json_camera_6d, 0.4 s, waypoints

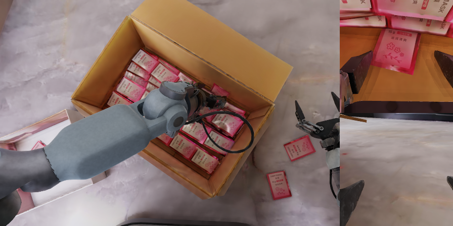R 412 -48 723, -19 -91 37, 97 -24 -7, 101. L 142 -68 796, 52 -21 83, -78 -50 37, 78. Camera 871, -8 -10 -99
{"right": {"position": [0.412, -0.048, 0.723], "rotation": [-0.151, -0.346, -0.926, 0.969, -0.236, -0.070], "gripper": 0.101}, "left": {"position": [0.142, -0.068, 0.796], "rotation": [-0.336, 0.840, 0.426, -0.783, -0.500, 0.369], "gripper": 0.078}}

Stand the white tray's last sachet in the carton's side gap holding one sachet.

{"right": {"position": [0.412, -0.048, 0.723], "rotation": [-0.151, -0.346, -0.926, 0.969, -0.236, -0.070], "gripper": 0.101}, "left": {"position": [0.024, -0.052, 0.698], "rotation": [-0.016, 0.955, 0.295, -0.906, -0.138, 0.399], "gripper": 0.079}}
